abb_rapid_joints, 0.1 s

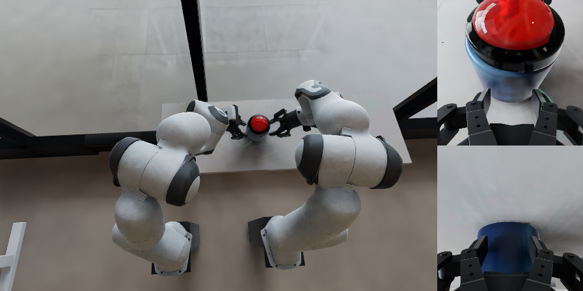R joints 5 14 -22 -133 55 116 -10, 471 -245 46, 0 70 -72, -100 0 0, 50. L joints -24 18 -6 -128 -79 143 83, 471 -113 46, 1 -71 -71, -100 -1 0, 50. Camera 18 27 1064, 35 -1 -94, -5 -100 -1
T_ROB_R: MoveAbsJ [5.2,14.5,-21.9,-132.6,54.7,115.8,-10.2], vmax, fine, tool0;
T_ROB_R: g_MoveTo 49.8;
T_ROB_L: MoveAbsJ [-24.1,18.2,-5.6,-128.0,-78.9,143.1,83.4], vmax, fine, tool0;
T_ROB_L: g_MoveTo 50.1;

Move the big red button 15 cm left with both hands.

T_ROB_R: MoveAbsJ [6.3,12.2,-21.1,-133.9,54.6,116.1,-8.3], vmax, fine, tool0;
T_ROB_R: g_MoveTo 50.0;
T_ROB_L: MoveAbsJ [-23.7,16.4,-5.2,-128.9,-77.4,142.0,82.1], vmax, fine, tool0;
T_ROB_L: g_MoveTo 50.0;
